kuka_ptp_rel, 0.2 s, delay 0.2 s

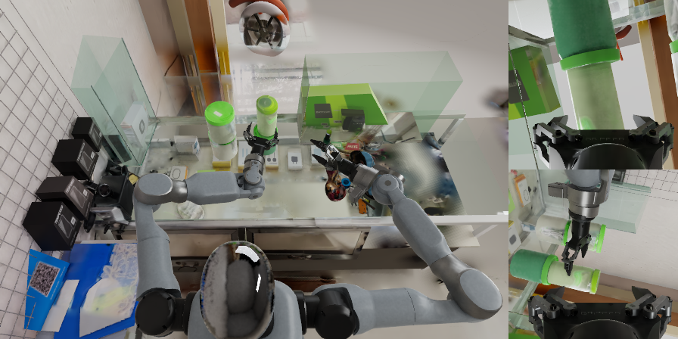R joints -111 -6 71 107 -14 27 7, 549 -231 289, 66 75 -9, -10 20 98, 101. L joints 154 73 -96 -88 90 12 63, 732 -65 207, 98 -19 -3, 20 96 19, 101. Camera -126 -41 1196, 54 2 -84, -1 -100 -2

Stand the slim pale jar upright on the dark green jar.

R: GRIP(101.8)
L: PTP_REL {A1 -0.60, A2 -1.40, A3 -0.18, A4 -2.58, A5 1.39, A6 1.92, A7 1.19}
L: GRIP(101.8)
